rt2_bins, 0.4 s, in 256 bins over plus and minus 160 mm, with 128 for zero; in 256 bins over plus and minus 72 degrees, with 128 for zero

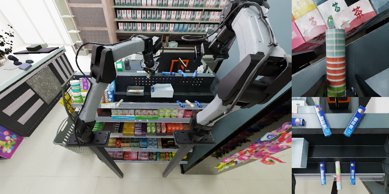R 275 -328 311, 48 -1 -88, -1 -100 0, 98. L 391 -67 159, 34 -19 -92, -50 -87 0, 30. Camera -246 -11 559, 71 -2 -71, -2 -100 1

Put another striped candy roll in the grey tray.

0 128 128 128 128 128 128 0 128 128 128 128 128 128 228
